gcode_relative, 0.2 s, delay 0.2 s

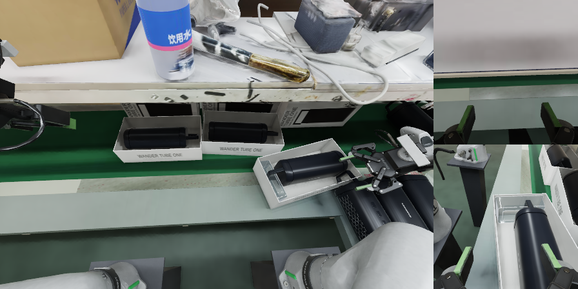R 269 -437 193, -8 88 -46, 99 14 10, 91. L 344 357 383, 47 0 -88, 0 -100 0, 90. Camera 72 0 700, 54 -4 -84, -5 -100 2

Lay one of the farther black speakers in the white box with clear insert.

T1 G91 G1 X-0.3 Y-0.1 Z0.4
